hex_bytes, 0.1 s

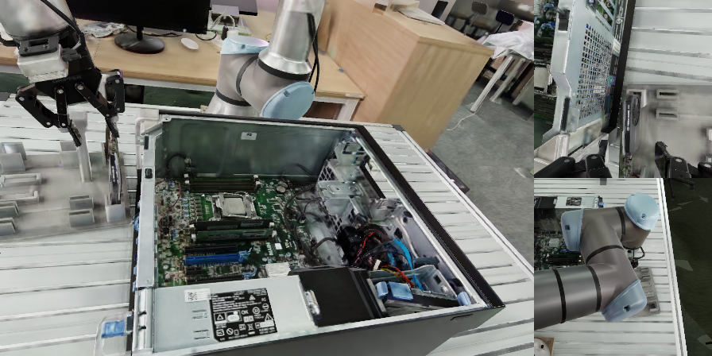R -200 340 442, 24 97 9, -90 26 -35, 49. Camera 491, 15 63 76, 97 -23 0

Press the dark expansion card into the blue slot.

8008148868008008006C7
